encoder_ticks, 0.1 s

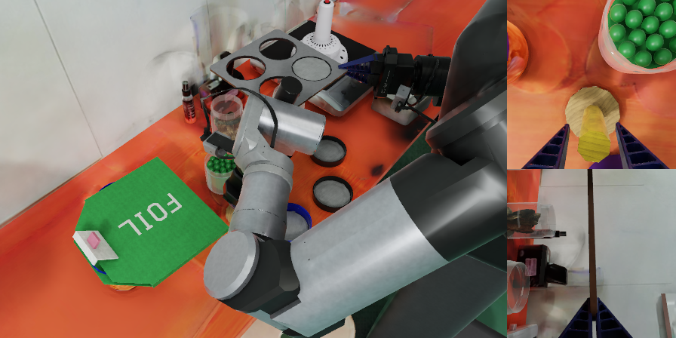R joints -1 -70 58 -107 120 52 -19, 338 -207 200, 82 58 1, -1 0 100, 6. L joints -38 41 -49 -113 31 88 26, 366 137 65, 35 -1 -94, 0 -100 0, 45. Camera 42 528 772, 38 -51 -77, -80 -59 0
2040,1257,2703,829,3414,2634,1829,6,1618,2518,1495,764,2400,3045,2344,45

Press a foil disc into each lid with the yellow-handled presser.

2041,1257,2703,829,3413,2633,1830,0,1615,2525,1502,739,2412,3070,2337,45
